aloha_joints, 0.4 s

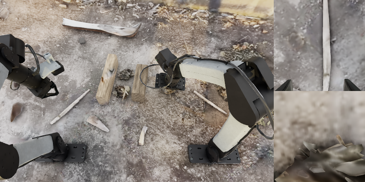R joints 32 103 61 -38 9 37, 310 -150 20, 24 -3 -97, -11 -99 1, 85. L joints 14 70 65 -77 11 53, 213 329 163, 17 -15 -97, -64 -77 1, 47. Camera -80 -6 711, 46 1 -89, 1 -100 -1
[0.238, 1.222, 1.126, -1.338, 0.190, 0.919, 0.48, 0.553, 1.796, 1.071, -0.655, 0.151, 0.641, 0.87]

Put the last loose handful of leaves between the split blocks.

[0.238, 1.222, 1.126, -1.338, 0.190, 0.919, 0.47, 0.555, 1.807, 1.055, -0.642, 0.143, 0.641, 0.69]
